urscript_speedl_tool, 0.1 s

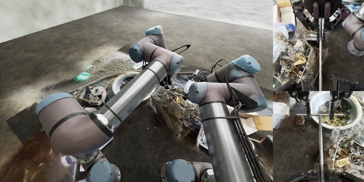R 287 508 401, -34 91 24, 57 0 82, 12. L 189 476 464, 36 90 -24, -57 0 -82, 43. Camera 911, 0 75 66, 100 0 0

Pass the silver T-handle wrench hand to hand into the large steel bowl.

speedl(in_tool([0.000, 0.000, 0.000, 0.00, 0.00, 0.00]), a=5) # right
rq_move(255) # right
speedl(in_tool([0.000, 0.000, 0.000, 0.00, 0.00, 0.00]), a=5) # left
rq_move(132) # left
